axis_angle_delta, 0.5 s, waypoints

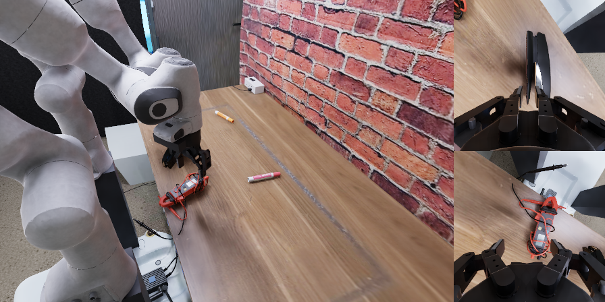R 289 -98 143, 1 -1 -100, -49 87 -1, 77. L 332 180 82, 0 0 -100, -74 67 0, 21. Camera 120 -705 688, 34 72 -61, 90 -43 0

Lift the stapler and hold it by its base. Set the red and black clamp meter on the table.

right position: -1.0 2.3 -3.1; rotation: 0.02 0.08 -1.00 9.4; gripper: 7.7
left position: 0.1 0.0 -0.4; rotation: 0.15 0.15 -0.98 1.1; gripper: 2.1
